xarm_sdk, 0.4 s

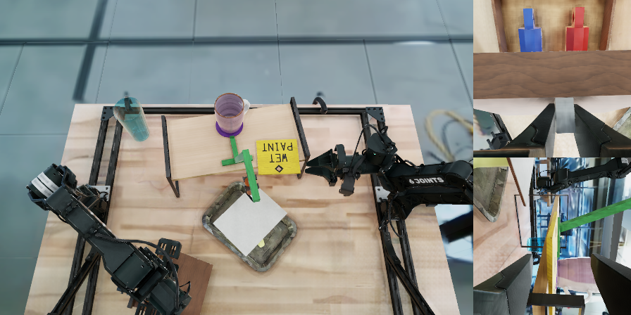R 86 -190 162, -4 100 -9, -1 9 100, 44. L -228 180 162, -2 -10 -100, 97 -22 1, 12. Camera -312 4 1072, 43 1 -91, 1 -100 -1
right.set_servo_cartesian([86.1, -190.0, 162.2, 95.1, 0.3, -177.7])
right.set_gripper_position(463)
left.set_servo_cartesian([-227.6, 180.1, 162.5, 179.7, 5.7, 77.0])
left.set_gripper_position(127)

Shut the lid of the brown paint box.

right.set_servo_cartesian([86.0, -190.0, 162.2, 95.0, 0.3, -177.7])
right.set_gripper_position(458)
left.set_servo_cartesian([-222.9, 199.2, 150.0, 179.6, 4.4, 76.9])
left.set_gripper_position(95)
